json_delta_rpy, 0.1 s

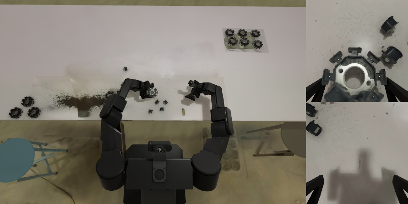R 534 -247 93, 21 59 -78, 92 -38 -4, 99. L 540 43 55, 2 -64 -77, -100 -3 0, 84. Camera 56 29 1194, 33 0 -94, 0 -100 1

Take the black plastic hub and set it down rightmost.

{"right": {"position": {"x": 1.1, "y": 15.2, "z": 2.9}, "rotation": {"roll": 1.6, "pitch": -0.6, "yaw": 1.6}, "grip": 1.00}, "left": {"position": {"x": -0.5, "y": -0.7, "z": 5.0}, "rotation": {"roll": 0.0, "pitch": 0.0, "yaw": 0.2}, "grip": 0.44}}
